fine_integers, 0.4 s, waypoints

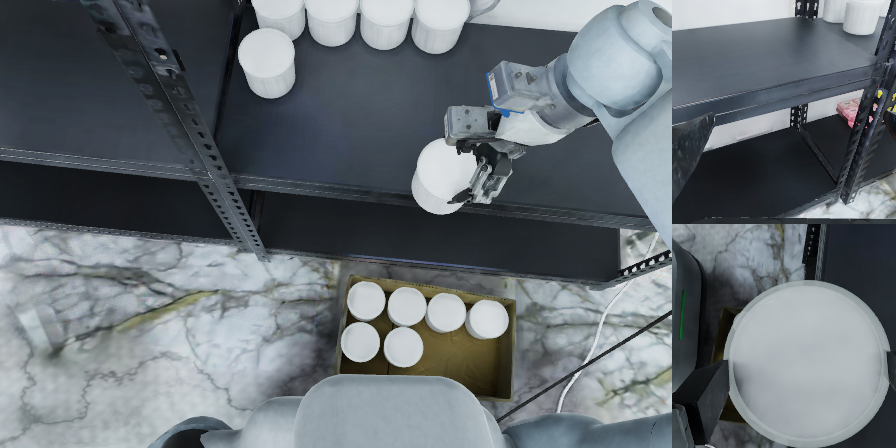R 393 -111 151, -3 40 -92, 100 7 0, 89. L 294 575 100, 84 -48 -26, -48 -87 3, 101. Camera 93 42 887, 29 0 -96, 1 -100 0
39342,-11112,15053,-19199,-20575,-3928,8869,29427,57497,10029,21936,-5381,16732,10140

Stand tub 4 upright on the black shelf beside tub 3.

51928,-4446,13889,-20344,-21303,-3512,4776,29427,57497,10029,21936,-5381,16732,10140
